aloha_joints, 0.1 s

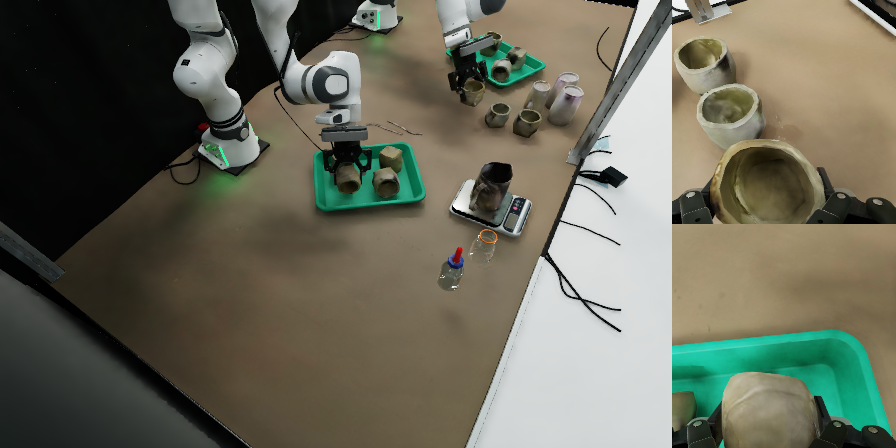R joints 21 6 -9 -152 -70 150 135, 428 -502 61, 26 -45 -85, -86 -51 1, 72. L joints -21 42 -16 -99 81 169 -76, 605 41 85, 52 -30 -80, -50 -87 0, 77. Camera 853 -1139 865, -37 48 -79, 84 54 -6
[-0.364, 0.736, -0.283, -1.725, 1.415, 2.944, -1.332, 0.86, 0.368, 0.101, -0.159, -2.657, -1.216, 2.616, 2.353, 0.80]

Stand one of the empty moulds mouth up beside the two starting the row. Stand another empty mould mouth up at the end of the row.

[-0.369, 0.758, -0.272, -1.703, 1.424, 2.946, -1.341, 0.42, 0.419, 0.176, -0.138, -2.622, -1.352, 2.521, 2.552, 0.35]
